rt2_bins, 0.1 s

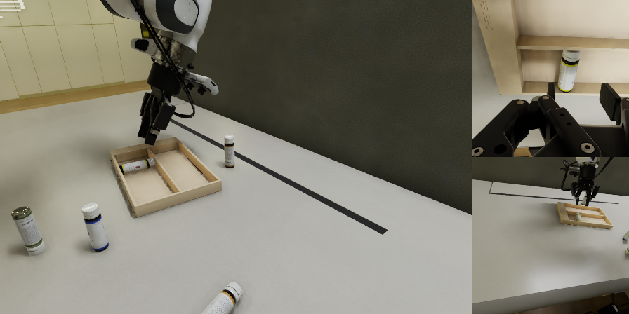R 620 94 83, -46 4 -89, -14 -99 3, 52. Camera 385 -513 334, 57 69 -44, 77 -64 -1

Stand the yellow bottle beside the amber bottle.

0 128 128 128 128 128 128 105
